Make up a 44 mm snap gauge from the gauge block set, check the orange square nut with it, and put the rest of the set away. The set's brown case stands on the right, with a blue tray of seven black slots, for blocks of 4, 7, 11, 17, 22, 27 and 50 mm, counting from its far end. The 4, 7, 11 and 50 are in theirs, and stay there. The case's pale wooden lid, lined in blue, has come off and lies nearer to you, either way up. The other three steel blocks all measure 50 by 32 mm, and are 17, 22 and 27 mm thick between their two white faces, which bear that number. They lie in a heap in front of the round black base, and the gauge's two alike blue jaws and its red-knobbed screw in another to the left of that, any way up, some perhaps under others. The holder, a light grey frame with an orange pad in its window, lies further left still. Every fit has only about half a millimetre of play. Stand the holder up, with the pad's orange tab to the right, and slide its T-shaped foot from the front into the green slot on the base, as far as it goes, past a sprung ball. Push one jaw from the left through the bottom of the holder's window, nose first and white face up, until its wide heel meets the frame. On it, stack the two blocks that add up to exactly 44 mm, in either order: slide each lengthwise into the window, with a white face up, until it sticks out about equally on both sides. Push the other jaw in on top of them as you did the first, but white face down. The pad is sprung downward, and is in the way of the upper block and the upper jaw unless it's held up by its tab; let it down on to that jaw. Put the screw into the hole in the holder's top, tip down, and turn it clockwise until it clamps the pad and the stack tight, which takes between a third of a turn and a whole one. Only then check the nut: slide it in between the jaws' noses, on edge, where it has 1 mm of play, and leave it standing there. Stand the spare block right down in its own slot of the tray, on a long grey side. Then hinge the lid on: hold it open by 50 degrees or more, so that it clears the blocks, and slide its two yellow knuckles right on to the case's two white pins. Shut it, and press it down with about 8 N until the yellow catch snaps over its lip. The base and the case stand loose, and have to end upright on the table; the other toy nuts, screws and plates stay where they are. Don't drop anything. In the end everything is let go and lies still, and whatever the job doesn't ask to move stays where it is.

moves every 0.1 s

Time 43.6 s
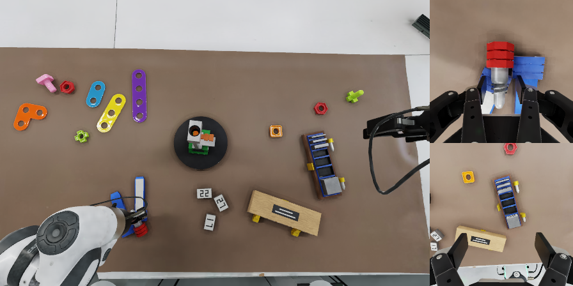C580 R589611272499600500600501492088e600556154 L437686216505599487410499457046e390556135

L503497498
L502497499
L501497499
L501497499
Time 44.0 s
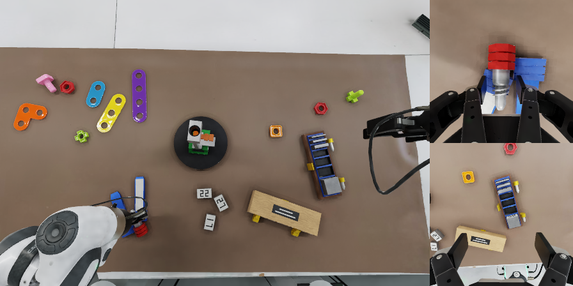C580 R589611272499600500600501492088e600556154 L438686216506599487410499457046e390556135

L501497499
L500497499
L500497499
L500498499
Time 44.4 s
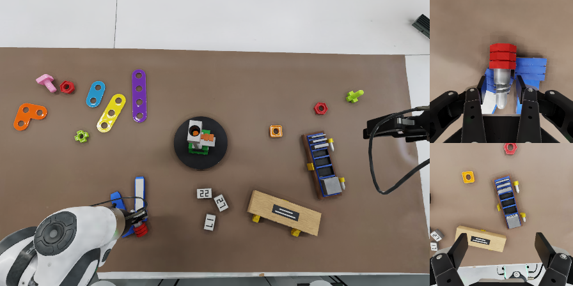C580 R589611272499600500600501492088e600556154 L438685216507599487410500457046e390556134

L499499498
L499500498
L499501498
hold
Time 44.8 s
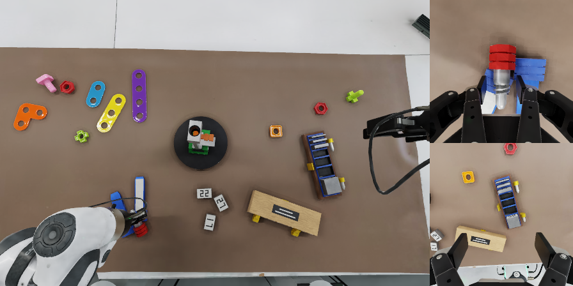C580 R589611272499600500600501492088e600556154 L438685216507599487410500457046e389556134

hold
L500500500500500500460
L500500500500500500460
L500500500500500500460
